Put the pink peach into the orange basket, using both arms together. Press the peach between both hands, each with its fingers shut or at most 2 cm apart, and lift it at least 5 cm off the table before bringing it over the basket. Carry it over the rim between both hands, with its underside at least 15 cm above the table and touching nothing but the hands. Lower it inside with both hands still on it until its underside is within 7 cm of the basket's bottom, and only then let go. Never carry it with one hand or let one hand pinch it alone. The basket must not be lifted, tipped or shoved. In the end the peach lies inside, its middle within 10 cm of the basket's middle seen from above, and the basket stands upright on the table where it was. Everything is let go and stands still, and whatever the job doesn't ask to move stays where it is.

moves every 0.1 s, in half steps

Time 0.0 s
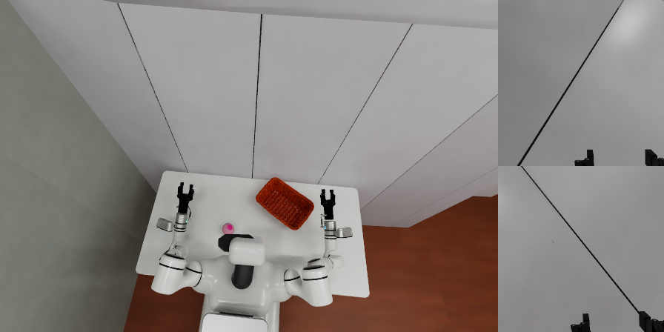C561 R600797381499466594581555520062e571786285 L425792386515452586580455461062e420784293

R500500500496498500460 L500500500498502498460
R500500500492496503460 L500502500496504498460
R498506498482490505467 L496506500490508497467
R494510498472484508486 L496506500483512493486
R496512498463486509495 L494512498473516490495
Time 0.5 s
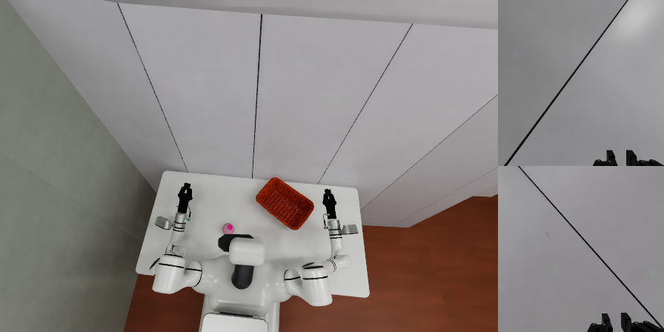C561 R600797382492481598575563519017e566788281 L426792387519459589574446459017e411782284

R494514500455484513500 L494516498467522488500
R490514501453488515500 L494518496461522487500
R488514503451492515500 L496518496457522487500
R476514506453496517500 L498522494455520487500
R470510508453498517500e525496484 L496522496455518489500
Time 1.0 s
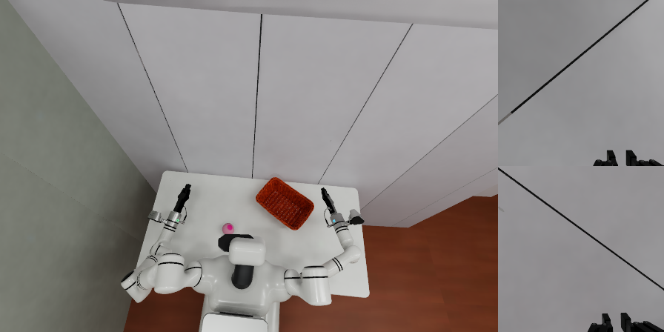C561 R594800383481521596559581493017e565789277 L428796386534488593556423470017e391768272

R455510511453502521500e530496492 L500520494453516489500
R451508509453504521500 L500518494453512491500
R430508509455504521500 L501520492451510491500
R414504510455506521500 L503522492451508491500
R396506505457506523500 L508518493451504493500
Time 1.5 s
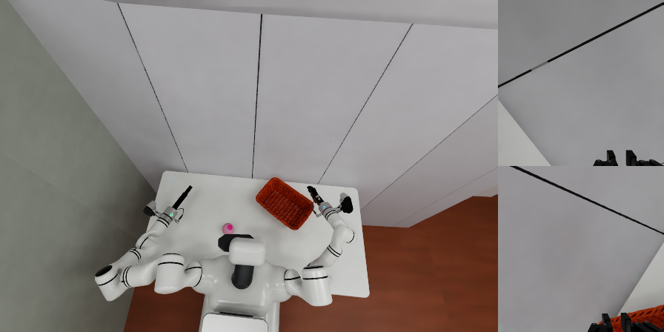C561 R575802385477555580535581454017e569787283 L429801385544524587544410503017e378747275

R390502504459506523500e500484562 L509518491451502493500
R380504498461508523500e494482561 L513516489451500493500
R383504494465508518500 L517518487450500495500
R381506486465508518500 L525516482452498495500
R374506481467506518500 L525512484454496499500
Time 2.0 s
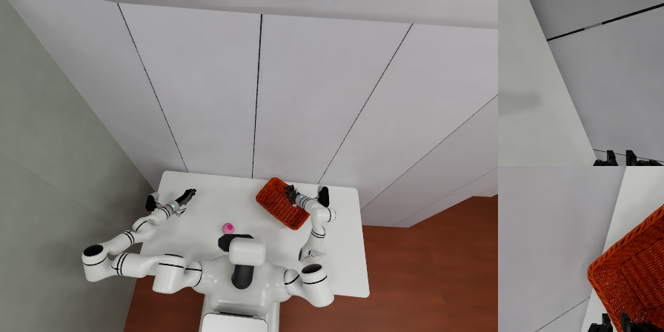C561 R545805383470575559513565425017e563782299 L434807380545558568535418546017e374726288

R374510473469506516500 L534518476452494497500
R375514467467508514500e460482535 L539512477456492499500
R379518458467508512500e464484527 L546510473458492499500e522470555
R389520454470506508500 L551518460454490499500
R392526443470508506500 L557526448452488501500
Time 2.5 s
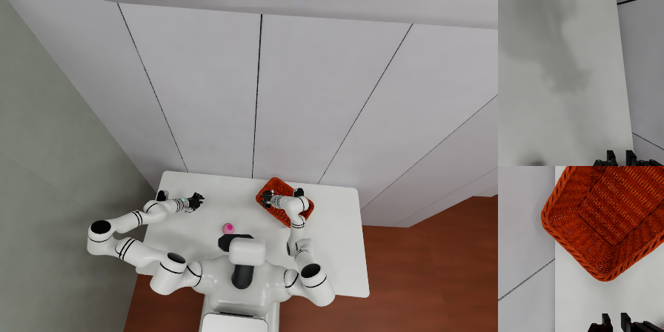C561 R515810372465586538498540408017e551779307 L445813371541581541527446580017e380715305

R391530435470508506500 L560526446456490503500
R403534429470508502500 L560530436458492505500
R411538424472508500500 L557532432458490507500
R427536425476508498500 L552530434463492509500
R439534426476506498500 L546528437469494510500
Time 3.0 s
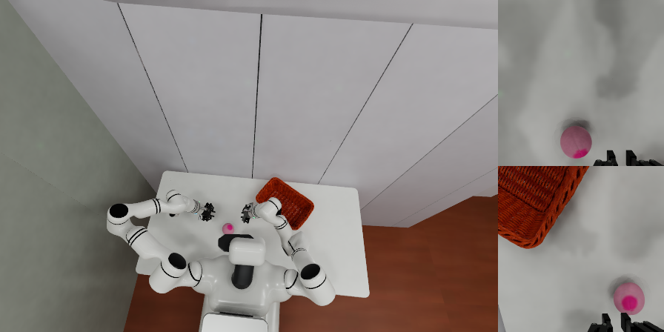C561 R492820353467593518487514402017e547777309 L458821354533594512519481596017e390718321

R454528437482506497500 L534524447474494508500
R466524448486504495500 L529518456480496507500
R480516465490502497500 L518512471486496505500
R487508479494502498500 L513508481492500503500
R493504488e511492509 L503506490
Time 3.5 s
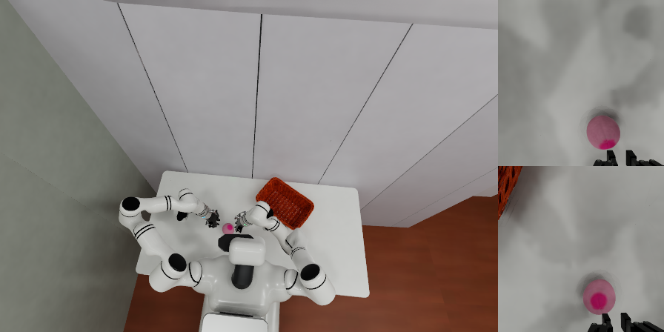C561 R485825342470595509484504401017e546775310 L464824346528596500516495599017e396720328

R496502496e511494509 L502502494
R502500504
hold
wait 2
R502512500 L496514500
R502526502 L496526502
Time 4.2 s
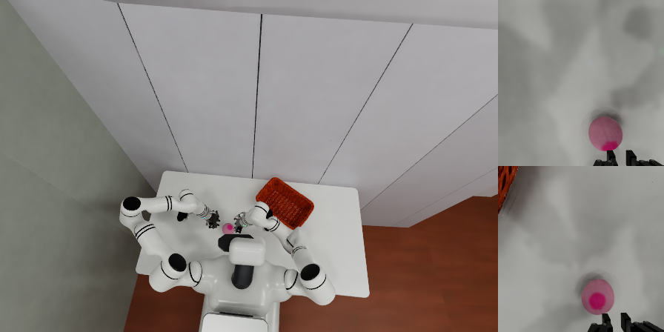C561 R485826342470595509484504401017e548775311 L463826346528596500516495599017e397722328

R504550502 L496548504
R504566502e535510492 L498564504
R504544500e536498505 L498544498
R507542508 L502544500
R502560506 L502562506
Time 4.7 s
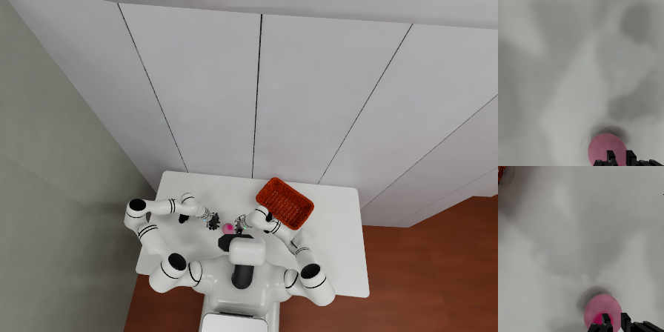C561 R486840343470595509484505401017e553777309 L462839347528596500516495599017e398730329

R502558500 L502558498
R498558500e518502499 L504558498
R496566502e516498503 L502566502
R504548506 L502550498
R496536504 L510538497
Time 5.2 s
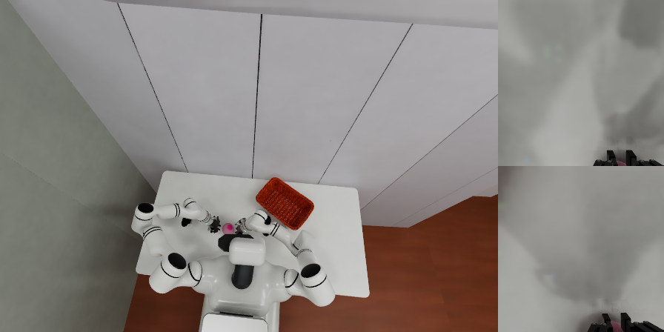C561 R486854344470595509484504401017e556778308 L462853347528596500516495599017e401741329

R490540503 L512540501
R484526501e499486518 L516528495
R482508499e500480526 L520510495
R487496509 L516502499
R490498505 L512500501
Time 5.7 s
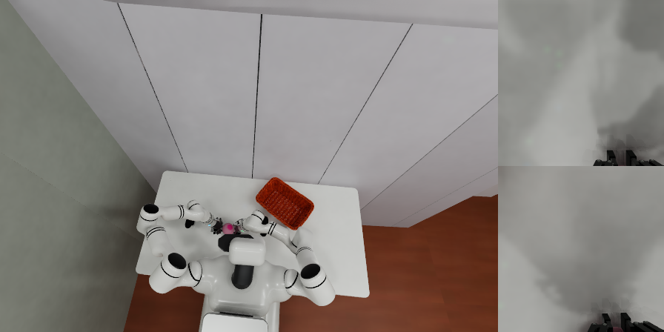C561 R483859344471595509484504401017e554776311 L465858347528596500516496599017e404745329

R490494501 L506496500
R490488499e505484518 L506490500
R492466499e512480523 L506470500
R494448504 L506450502
R494440506 L506438504
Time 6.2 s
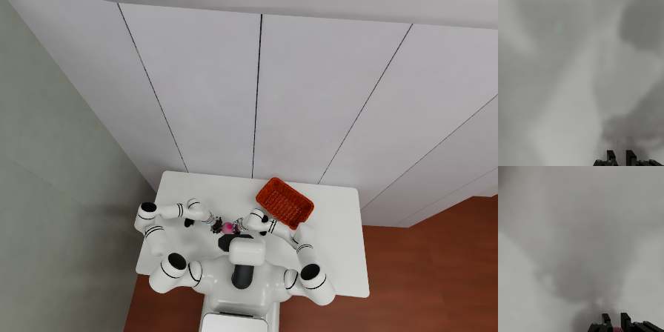C561 R483852344471595508484504401017e555772314 L465851346527596500516496599017e403741330

R494436504 L506436504
R494448504 L506448504
R492462503 L506462504
R494480502 L508480501
R494492502 L508492501
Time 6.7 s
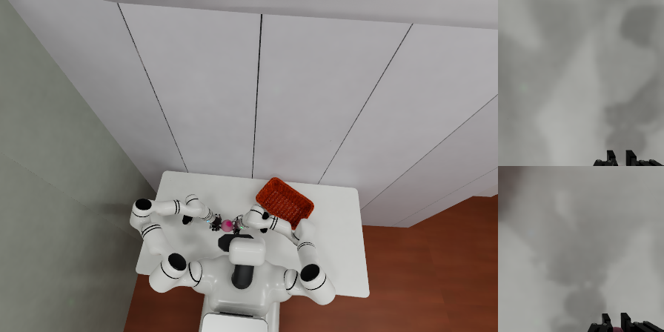C561 R483843344471595509484504401017e556769317 L465842347527596500516496599017e401733331

R494496500 L508496499
R494496500 L508496499
R494496500 L508496499
R494496500 L508496499
R494496500 L506496500
R494496502 L506498500
R494498500 L506498500
R494498500 L504498500
R496498500 L504500500
R496498500 L504500500
R496498500 L504500500
R496498500 L504500500
R496498500 L504500500
R496498500 L504500500
R496498500 L504500500
R496484500 L504486500
R494470500 L506472500
R494446502 L504448500
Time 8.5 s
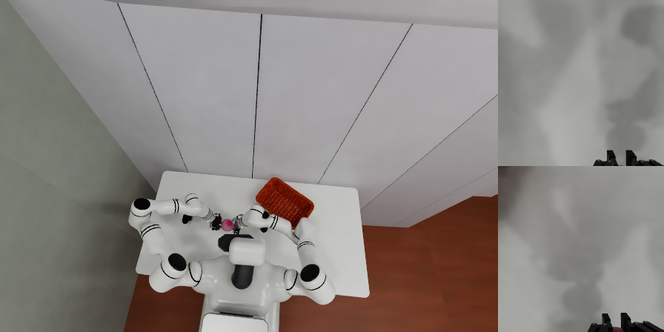C561 R483838344471595508483504401017e556768318 L466838347527596500516496599017e401730330

R494430500 L504430500
R500418506504498502500 L508418505
R507414510e489482513 L515416509502500500500
R521426521508500499500e494492506 L529424518506502498500
R530440522510502499500 L540436521508504497500
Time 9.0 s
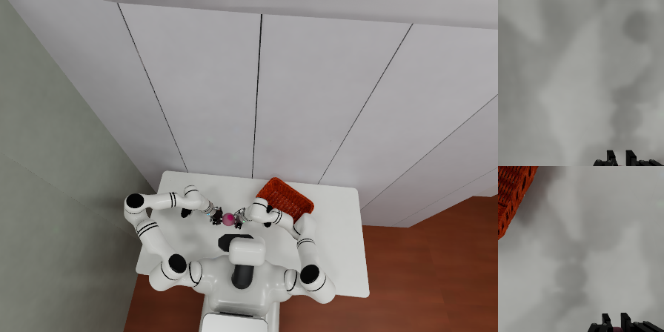C561 R486819347471595512483507402017e555763322 L469819349527596502517493598017e401719331

R544462529512504499500 L556460530512504497500
R555482536514504499500 L565480536514506497500
R536496524508504501500e517520485 L546492523508506497500
R536498524508504499500e513526479 L548498523508504497500
R546500529510504499500 L558500530512504497500
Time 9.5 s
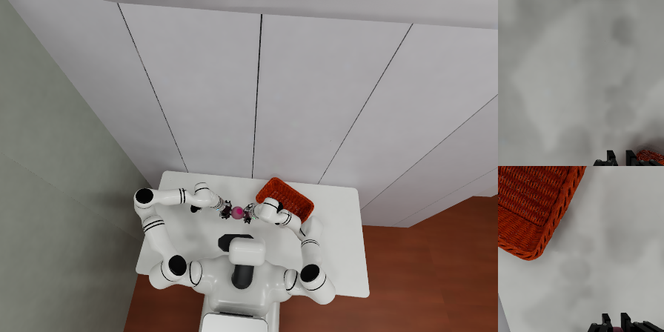C561 R498815354473594522481517403017e562765320 L481815357528595510519484597017e409717336

R546502529510502499500 L558498528512506495500
R548502531510504499500 L560498530512506495500
R555500534512504499500e532520474 L565500536512504497500
R557500536512504499500e530524470 L569498535514506495500
R556502532512506499500 L568500531514506495500
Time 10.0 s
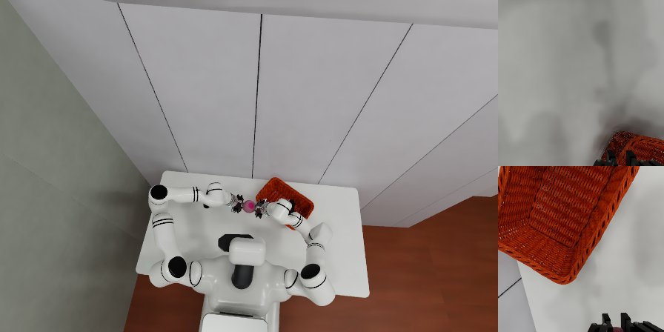C561 R512815362476591533478528406017e571768315 L495815366531593520522473594017e421720340

R556502532512506499500 L568500533512506495500
R559500536512504499500 L571498535512506497500
R559500536514504499500 L571498535514506497500
R560500534514504499500 L570498533514506495500
R558500532512504497500 L568500531512506495500
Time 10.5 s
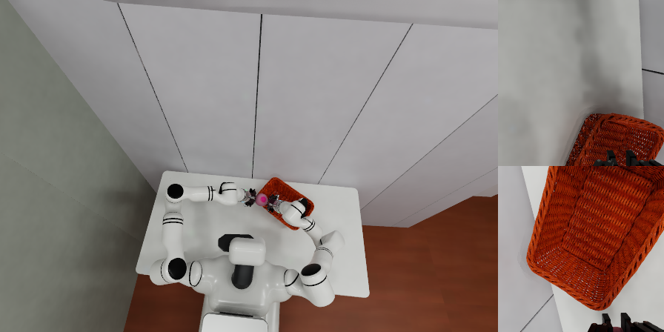C561 R528815372479587544475539411017e581770308 L511814376534589529524462589017e434723342

R558500534512504497500e522512468 L568500531514506495500
R557502534512504497500e520514467 L568500531514506495500
R548504527510504499500 L560500526510506497500
R548502527510502499500 L560500526512506497500
R554504532512504497500 L566500529512506495500
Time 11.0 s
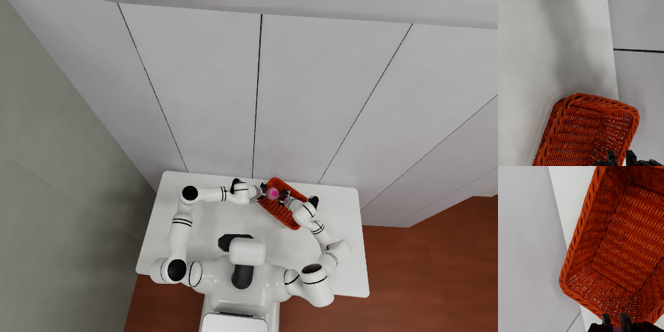C561 R543814381483582554474549417017e587772300 L526814386538585538526451583017e446727342

R540504521508504497500 L549502519508506495500
R533518516506502500500 L545516513508504495500
R538530523508502499500 L550528523510504497500
R533550516506502500500e491528461 L545548513508504497500
R521564509504500500500e481534459 L532562506504504498500
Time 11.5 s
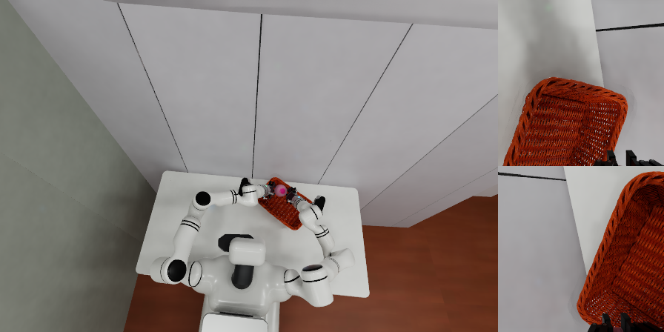C561 R554821387487578561473556422017e589775292 L537821392541580543526444579017e456734339

R504574500 L516572499
R494576494 L508576493
R491548493 L503550492
R490542495 L501544492
R490548499 L502548498
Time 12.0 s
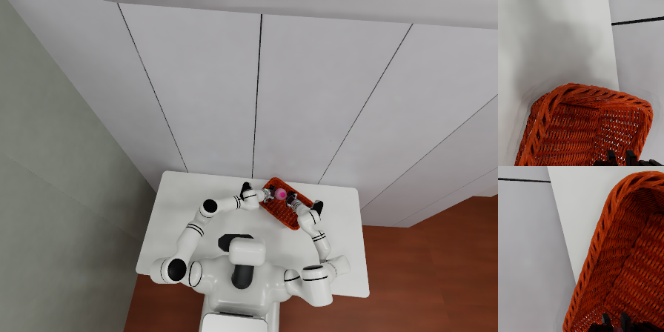C561 R555835388487578561473557422017e585779287 L538835393542580543527444578017e461744334

R489544493e475518488 L501546492
R492536495e477516490 L501538492
R490532497 L502534494
R490530495 L501530492
R490518495 L502518494
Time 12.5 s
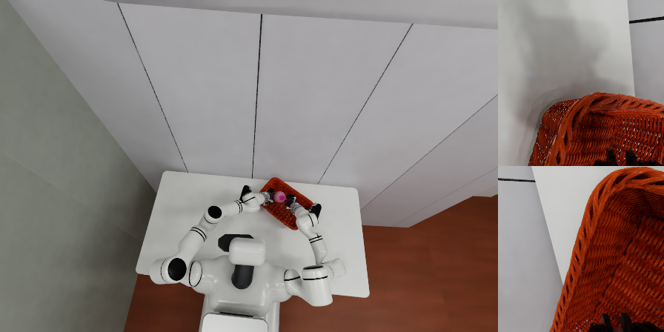C561 R555843387487578561472556422017e582782284 L538843392542580543527444578017e464751330

R490514495 L502514494
R490514497 L502516496
R494512494 L496512496
R499506492 L492506497
R503504492 L486502503
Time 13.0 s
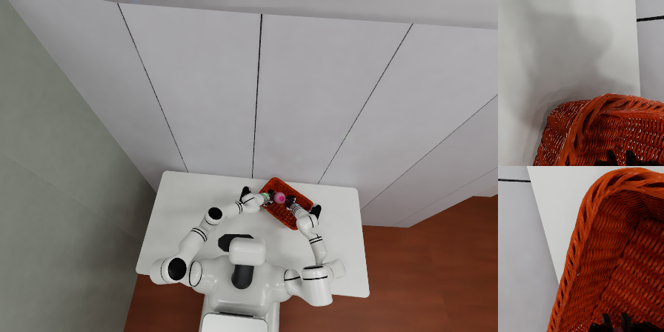C561 R555845387486578561472556422017e582782283 L538845391543580542526444579017e464752329

R509504491 L480502507
R509504491 L480504507
R507508491 L483504509
R505510492 L485502509
R505510492 L487502509
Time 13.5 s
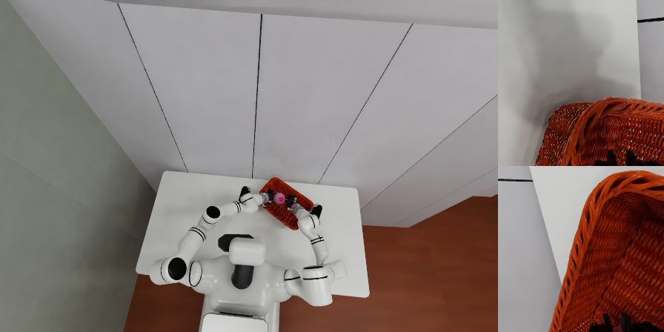C561 R555844387485577562472557423017e583782283 L537845391543580542526444579017e463752330

R505510492 L487504509
R505510492 L486504507
R504508494 L492504503
R504504496 L494502502
R502502496 L496500502
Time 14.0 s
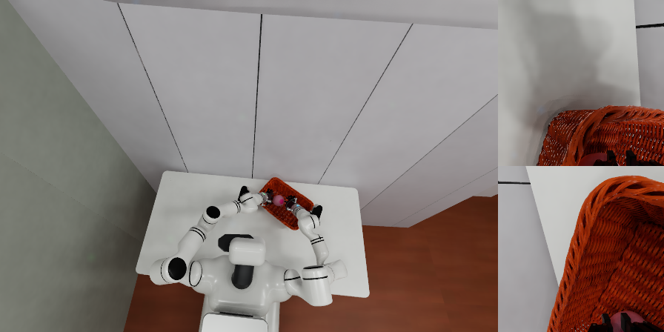C561 R556845386485578561473556422017e583782283 L536845392542580542527444579017e462752331

hold
hold
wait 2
R502492498 L496492498
R504482494 L494482496
R507466487 L488464497
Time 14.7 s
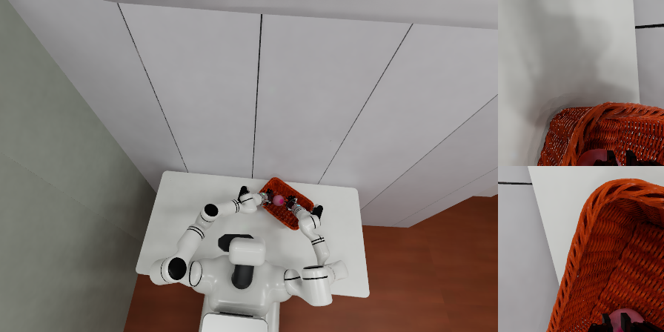C561 R556843385485578561473556422017e584781282 L535843391542580542527445579017e460749333

R511456483 L482452495
R511448481 L480442497
R511444479 L480436497
R505446482e502500498 L488438495
R501450484e496502502 L494442494
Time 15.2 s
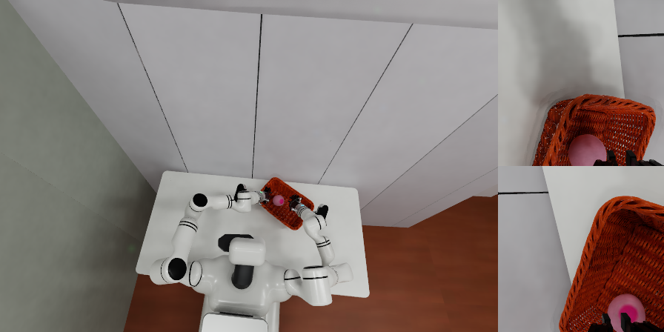C561 R558829380486578561473556422017e587780281 L531829388542581542527445579017e451739339

R493464486 L500456494
R495474492 L500468498
R500486498 L500484500
R500494502 L502492500
L504498500
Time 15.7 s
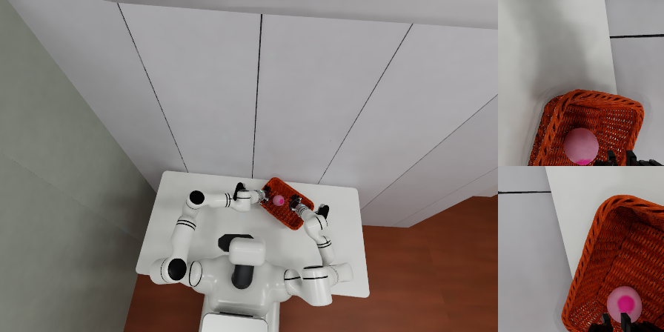C561 R557825378486578561473556422017e587780281 L531824387542580543527444578017e449735341

L504498500
L504498498
L504498498
L504498500
hold
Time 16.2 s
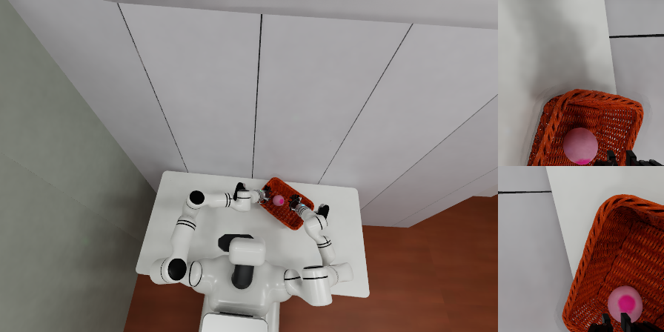C561 R557824379485578561473556422017e588779281 L531824387542580543527444579017e449735341

hold
hold
hold
hold
hold
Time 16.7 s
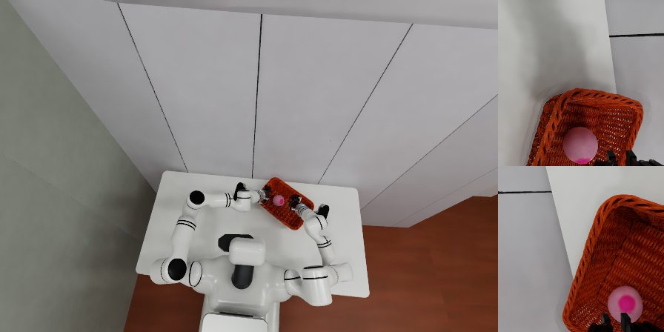C561 R557824379486578561473556422017e588779281 L531824387542580542527444579017e449735341

hold
hold
hold
hold
hold
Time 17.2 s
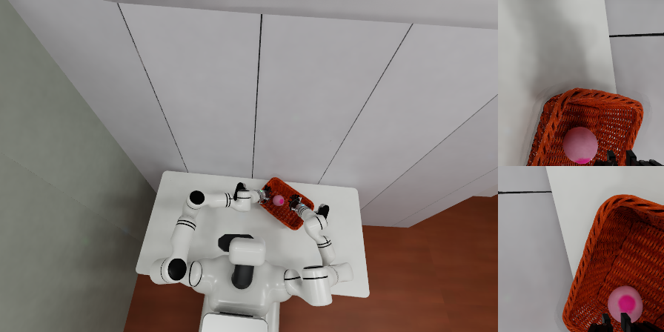C561 R557824379486578561473556422017e588779281 L531824387542580542527444579017e449735341

done
